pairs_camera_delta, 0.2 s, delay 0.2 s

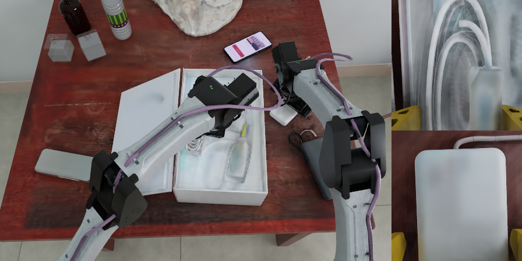R 297 -95 947, 35 13 93, 69 63 -34, 80. L 2 -20 814, -25 4 97, 95 18 24, 57. Camera 846, -4 -45 -89

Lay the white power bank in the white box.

R: position x=+2 y=+6 z=+5 rotation rx=-1.0 ry=+0.3 rz=-0.4 grip=+1 | L: position x=+1 y=+6 z=+8 rotation rx=-1.7 ry=-0.5 rz=+0.3 grip=+10
